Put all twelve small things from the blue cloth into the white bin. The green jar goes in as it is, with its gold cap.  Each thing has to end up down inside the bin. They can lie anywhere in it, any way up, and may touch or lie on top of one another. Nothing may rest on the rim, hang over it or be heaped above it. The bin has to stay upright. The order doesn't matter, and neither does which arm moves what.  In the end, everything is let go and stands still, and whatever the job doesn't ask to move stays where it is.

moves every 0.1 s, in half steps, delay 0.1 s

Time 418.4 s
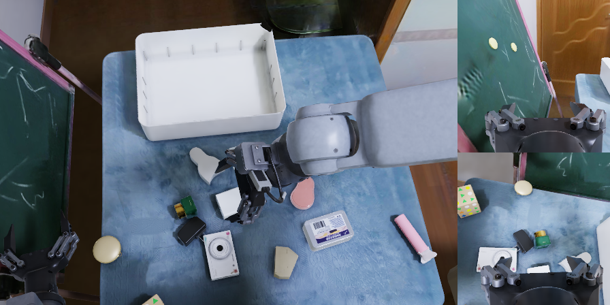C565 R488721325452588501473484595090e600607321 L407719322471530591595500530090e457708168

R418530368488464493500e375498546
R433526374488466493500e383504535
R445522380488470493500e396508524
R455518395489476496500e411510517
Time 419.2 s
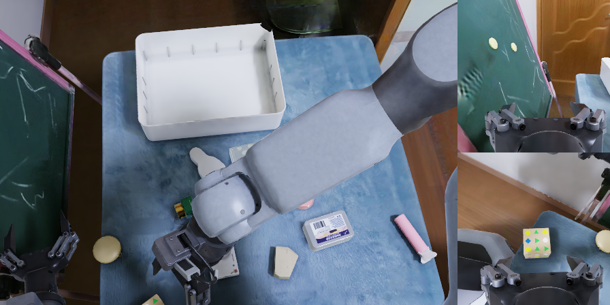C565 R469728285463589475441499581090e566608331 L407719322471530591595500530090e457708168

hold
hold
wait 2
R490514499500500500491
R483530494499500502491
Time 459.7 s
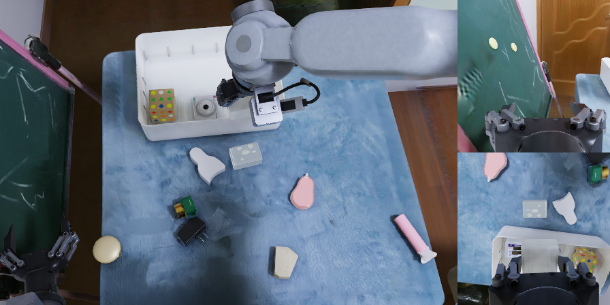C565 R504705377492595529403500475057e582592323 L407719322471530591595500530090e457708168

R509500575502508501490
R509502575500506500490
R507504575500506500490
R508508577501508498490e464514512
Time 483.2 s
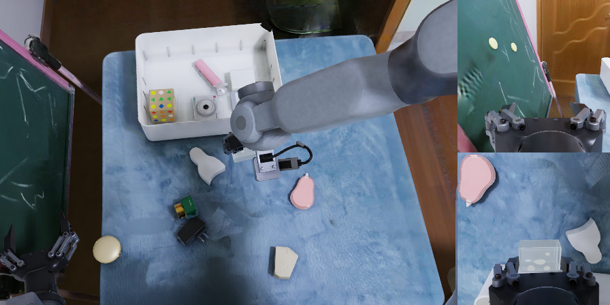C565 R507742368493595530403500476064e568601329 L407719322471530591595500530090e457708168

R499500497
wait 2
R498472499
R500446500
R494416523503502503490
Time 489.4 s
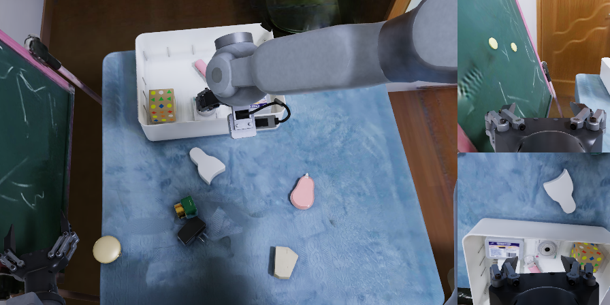C565 R493724380488592537403497476070e562594326 L407719322471530591595500530090e457708168

R478514431496494499500
R473512433496494499500
R474514429497494497500
R474512431497494497500
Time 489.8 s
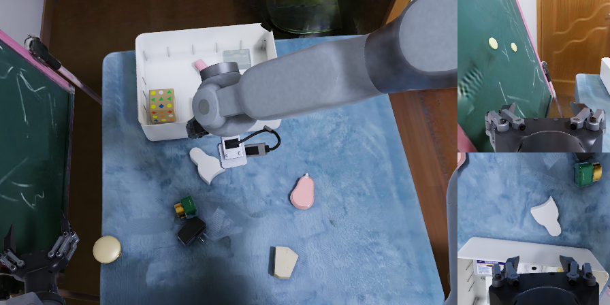C565 R488726367488593534404498472068e558593325 L407719322471530591595500530090e457708168

R475516427496494499500
R476516430496496499500
R477518428497496497500
R474516429496494499500
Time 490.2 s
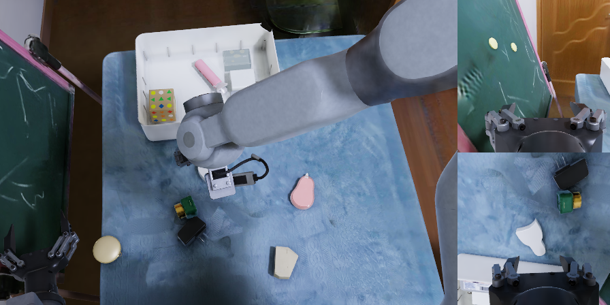C565 R483729353489594532405499469068e553594325 L407719322471530591595500530090e457708168

R476518430496494499500e485522507
R488512457e499524510
R487512459
R488512464498498499500
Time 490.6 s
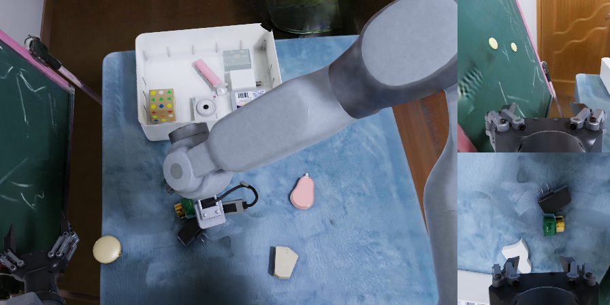C565 R479732344488594531406499467068e550597326 L407719322471530591595500530090e457708168

R488516457
R494508476e503524510
R496510482e509530512
R495514483
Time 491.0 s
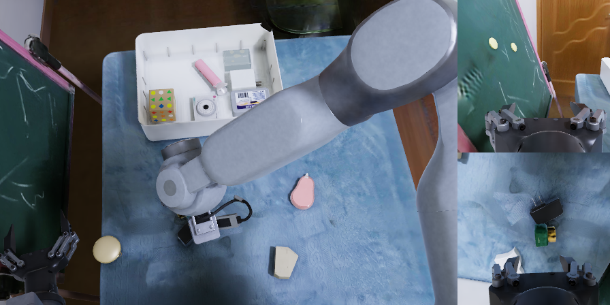C565 R477734338488595530406499465068e548599327 L407719322471530591595500530090e457708168

R496516482498498499500
R498512487
R498510489e506524508
R497510490e507528509
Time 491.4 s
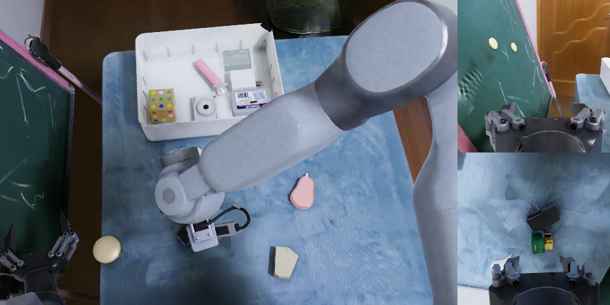C565 R476736335488595529407499464068e548603328 L407719322471530591595500530090e457708168

R498512489
R497508490
R499504496
Re505510504
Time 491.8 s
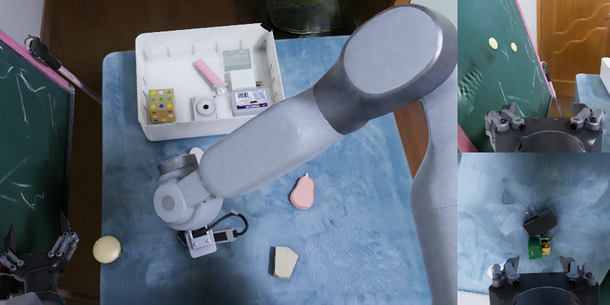C565 R475738333488595528407499464068e548606329 L407719322471530591595500530090e457708168

Re507510505
hold
hold
hold
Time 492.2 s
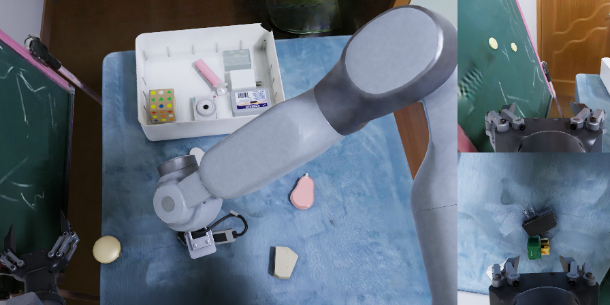C565 R475738333488595529407499464068e548608329 L407719322471530591595500530090e457708168

hold
R499514502
R498526506
R497536508
R498536512
R498534512e502542507
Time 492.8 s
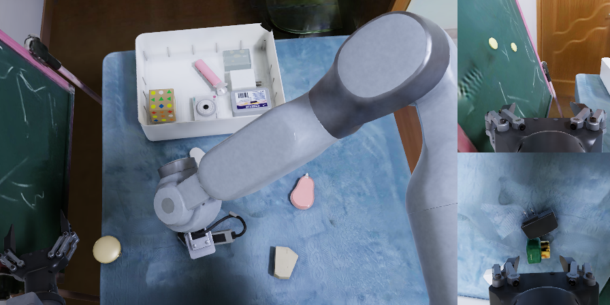C565 R475743334488595528407499464068e547611330 L407719322471530591595500530090e457708168

R498532512e506544508
R498526506498502499487
R496518505498500499487
R496508505500500500460
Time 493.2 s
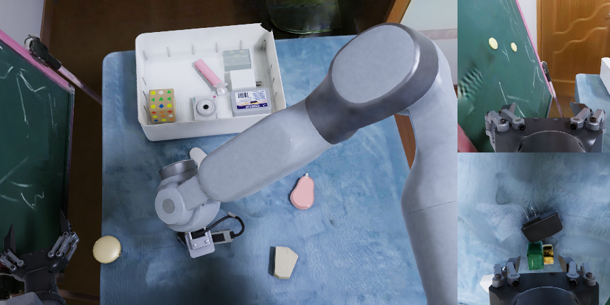C565 R475749336489595528406500465061e547617331 L407719322471530591595500530090e457708168

R497504501500500500460e509518503
R498500499500500500460e513520505
R498500499500500500460
R498490499500500500460
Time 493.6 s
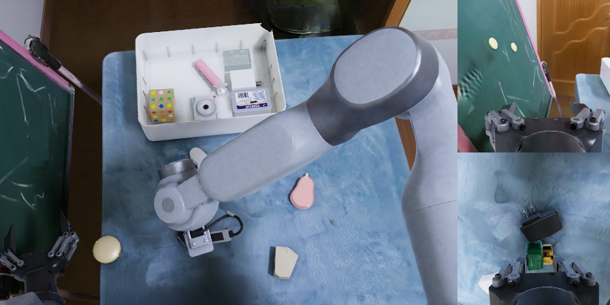C565 R474749336489595528407500464041e549619331 L407719322471530591595500530090e457708168

R498480499500500500460
R499458502
R497440501e527474501
R495458502e521486501
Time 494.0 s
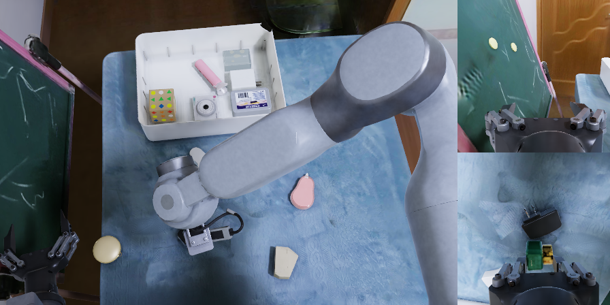C565 R475743336490595528406500465041e550617331 L407719322471530591595500530090e457708168

R494484500
hold
hold
R500474506500502500490
R501452515502504501490
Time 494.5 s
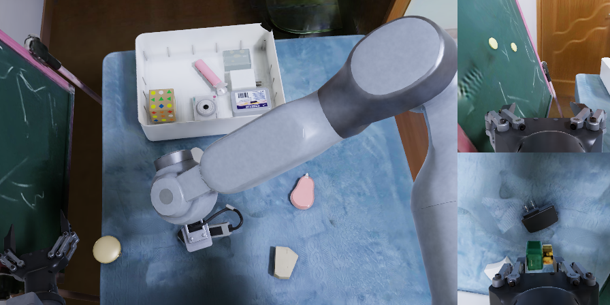C565 R474740336489595528406500465041e552615331 L407719322471530591595500530090e457708168

R496442545503508503490
R500448564503512503490
R501460579505514504490
R499468574505512504490
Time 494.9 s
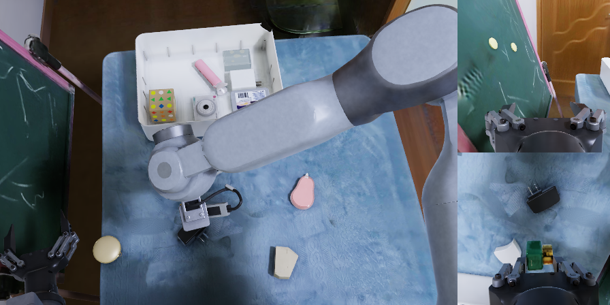C565 R475731345490595530405499470041e556611331 L407719322471530591595500530090e457708168

R500476572503512503490
R501476575505514504490
R500478577505514504490
R501482573503514503490
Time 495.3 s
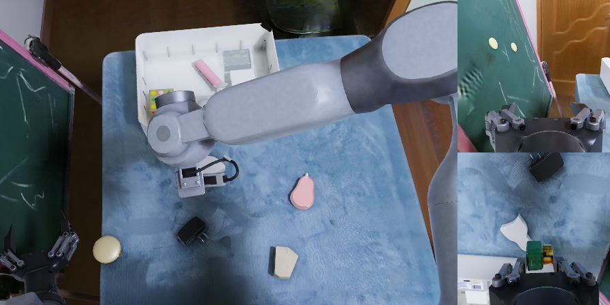C565 R475726359491594533402498478041e558610331 L407719322471530591595500530090e457708168

R501482575504514506490
R501484575505514504490
R503486573503514503490e490496499
R501484573503514503490e485496499
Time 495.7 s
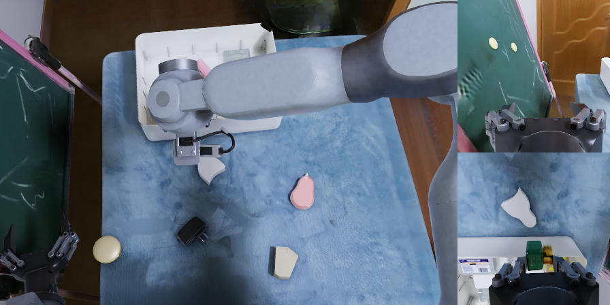C565 R475723373491593536401496487041e558610331 L407719322471530591595500530090e457708168

R506486577506514502490
R505488576506514502490
R503498573503514503490
R503502573503514503490
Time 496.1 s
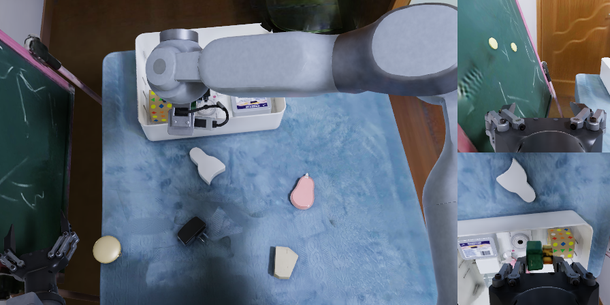C565 R476721389493591540400494497041e555612331 L407719322471530591595500530090e457708168

R503512573503514503490
R500520570503512503490
R502532565503512503490
R504540561503514503490
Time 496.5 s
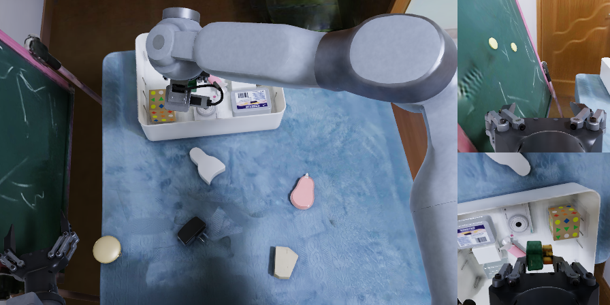C565 R476724403495590542400492505041e550618331 L407719322471530591595500530090e457708168

R503552550504512501490
R503556544504512501490
R506538525502508501490
R508534520
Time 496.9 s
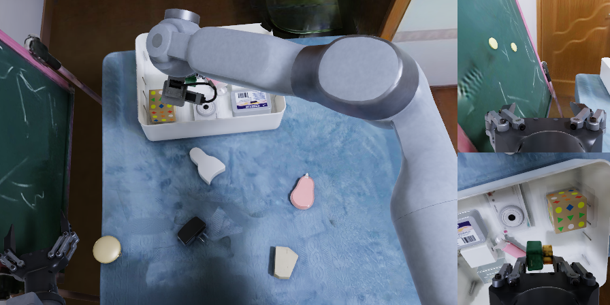C565 R476734410497590544401491512041e544626331 L407719322471530591595500530090e457708168

R503534520502504501490
R503536514
R502530511
R504524512
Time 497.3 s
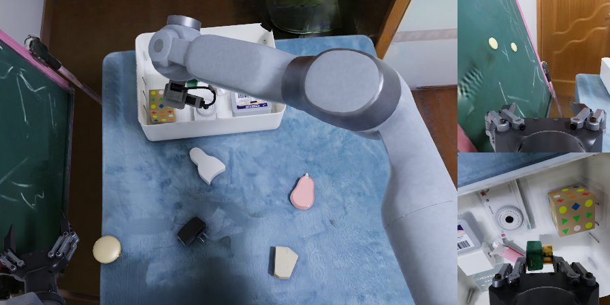C565 R476739412497589545401490513041e541631330 L407719322471530591595500530090e457708168

R506524508
R504520508
R502516507
R502516505
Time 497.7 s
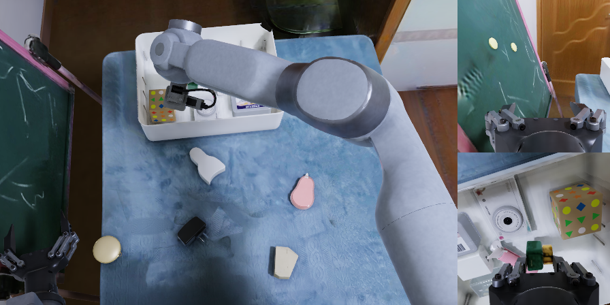C565 R476743414497589545401490514041e539635330 L407719322471530591595500530090e457708168

R504516506
R504516506
R502510505500502500515
R503506503500502500515
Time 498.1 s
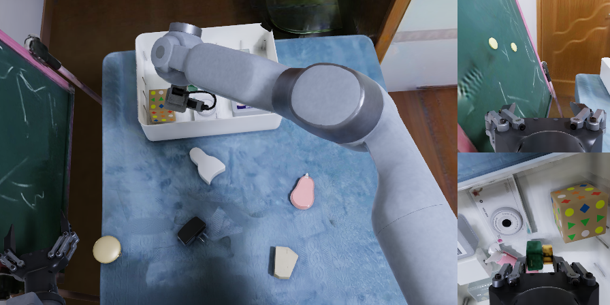C565 R476746415497589545401490514041e538637329 L407719322471530591595500530090e457708168

R502502501500500500513
R501502498500500500505
hold
hold
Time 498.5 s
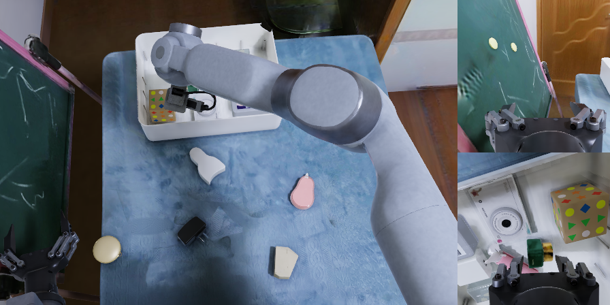C565 R476746415497589545402490514054e538636329 L407719322471530591595500530090e457708168

hold
R502476494
R502450488
R505416468493500502500
R509402446484502503500
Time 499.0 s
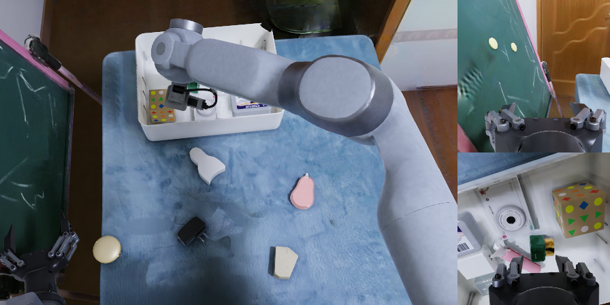C565 R478739411498590543402491515054e543630331 L407719322471530591595500530090e457708168

R513420441486500503500
R513446439489498502500
R522474432487500502500
R522478433487500502500
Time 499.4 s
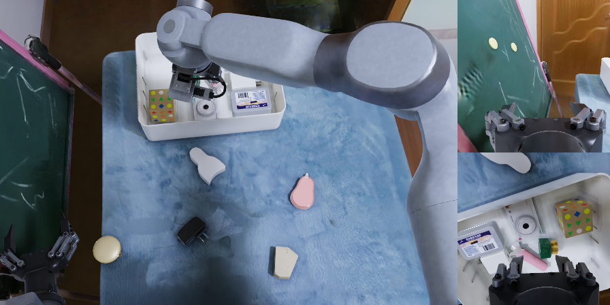C565 R482727401497594535402491517054e553620332 L407719322471530591595500530090e457708168

R526486433487500502500
R524490432489500502500
R529496432487502502500
R527500431487502502500
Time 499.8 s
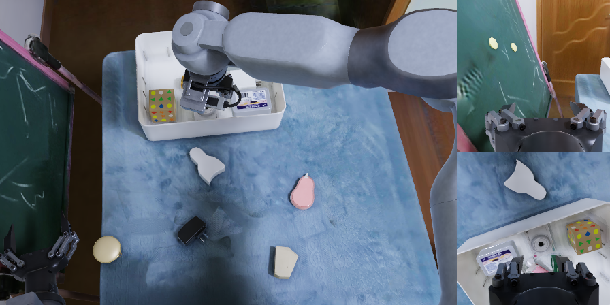C565 R488725388497596526402492519054e563615332 L407719322471530591595500530090e457708168

R528502434487500502500
R529504432486500503500
R531504432486502503500
R531502432487502502500
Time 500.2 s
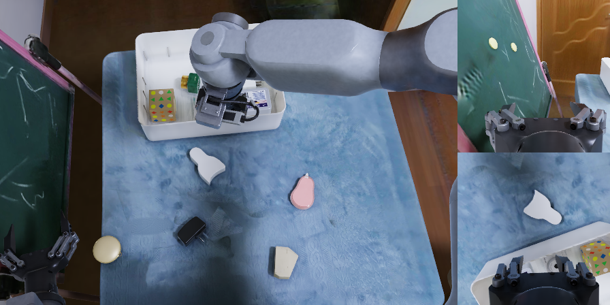C565 R495727373496599515403492522054e573614331 L407719322471530591595500530090e457708168

R528502434487500502500
R528502434487500502500
R531504432487502502505e538488490
R531504432487502502505e536488489
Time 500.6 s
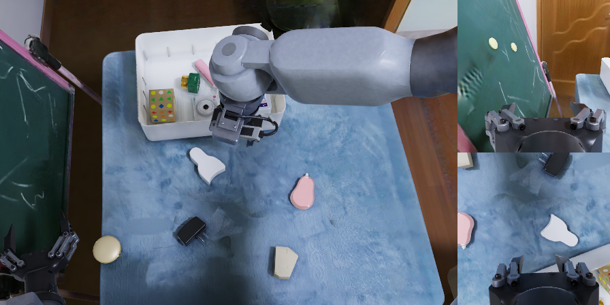C565 R501728361495600507403493524055e580613330 L407719322471530591595500530090e457708168

R534506434487500502505
R534506434487500502500
R534506434485502501500
R533504433485502501500
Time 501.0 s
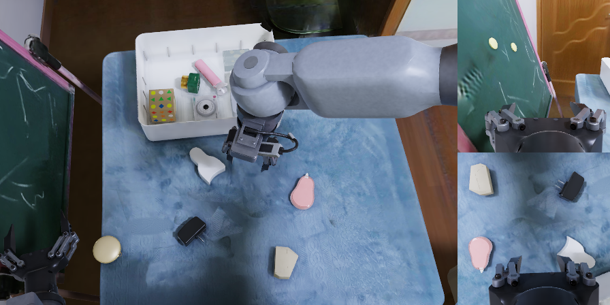C565 R507729348493600497403494526060e588613328 L407719322471530591595500530090e457708168

R534504434487502502505
R534506434487500502505
R534506434487500502500
R533506431487500502500
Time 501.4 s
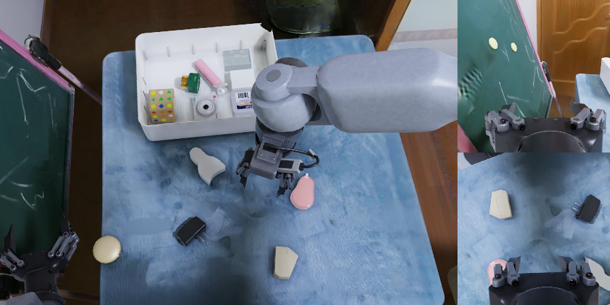C565 R514730335492599487404496527064e596614325 L407719322471530591595500530090e457708168

R533510431487502502500
R531512431487502500500
R531516431487502500500e526502486
R527518435489500502500
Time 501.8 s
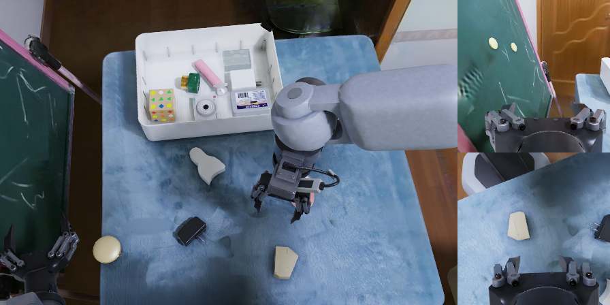C565 R521733320491597478404498529064e604615322 L407719322471530591595500530090e457708168

R519512460493500502500
R513512469494500500500
R511516468
R511514474
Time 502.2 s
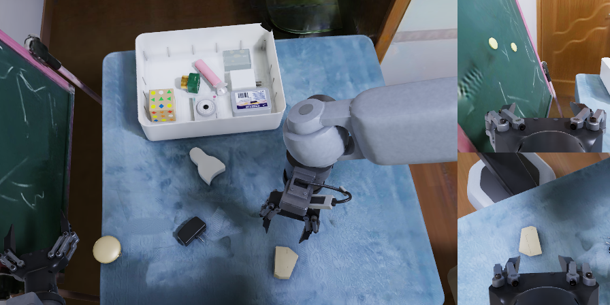C565 R524735313490596474405499530064e607617320 L407719322471530591595500530090e457708168

R507514479496500501500
R504518484
R505520487
R503516491
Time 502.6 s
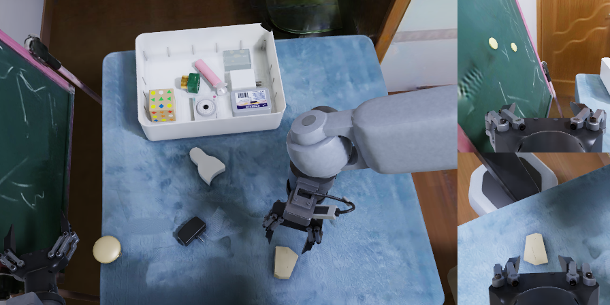C565 R525738310490595472405499530064e607618320 L407719322471530591595500530090e457708168

R503514491
R502514488498500499500
R502514488
R503514491
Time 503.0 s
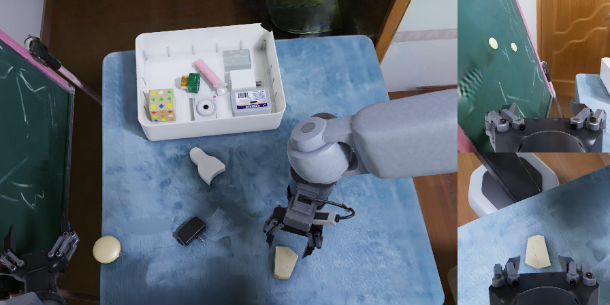C565 R526741308490595471405499530064e607619321 L407719322471530591595500530090e457708168

R502508494
R501504496
hold
hold
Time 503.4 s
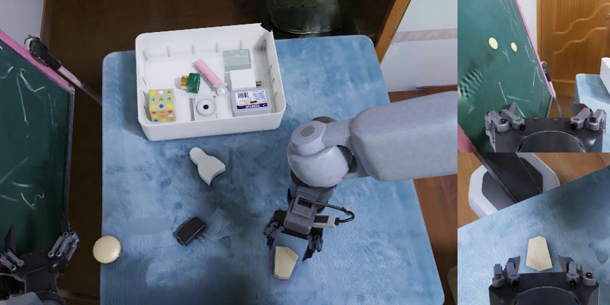C565 R526742307490595471405499530064e606620321 L407719322471530591595500530090e457708168

R501516498498496499500
R503532499498492499500
R503536499500492500500
R500532494500494500500
R499524491498496499491
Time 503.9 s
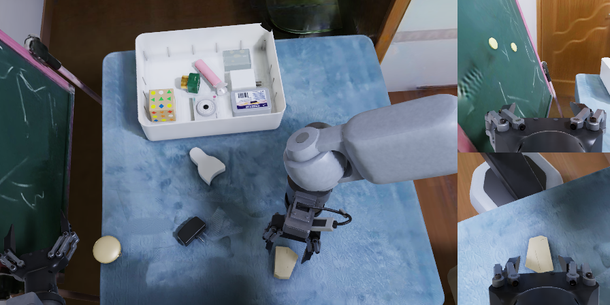C565 R526748306491595470403499526064e603622323 L407719322471530591595500530090e457708168

R500520494498500499491
R500512500500500500460
R502504501500500500460
R501500503500500500460
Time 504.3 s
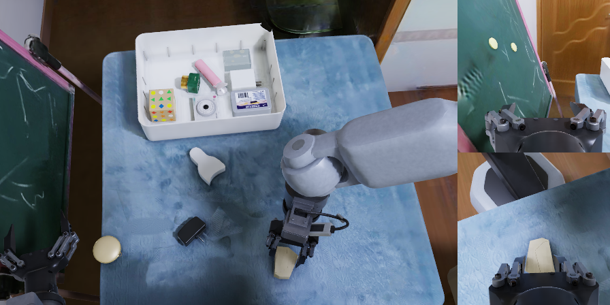C565 R526750305492595469403499525044e602623324 L407719322471530591595500530090e457708168

R501500503500500500460
R501490503500500500460
R501478503500500500460
R497456501
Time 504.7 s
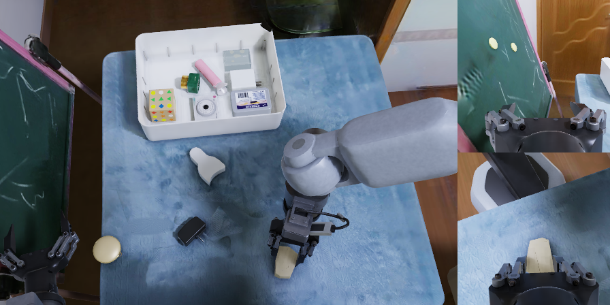C565 R526749306492595470403500525041e602622323 L407719322471530591595500530090e457708168

R496442501
R492458504
R495484502
hold
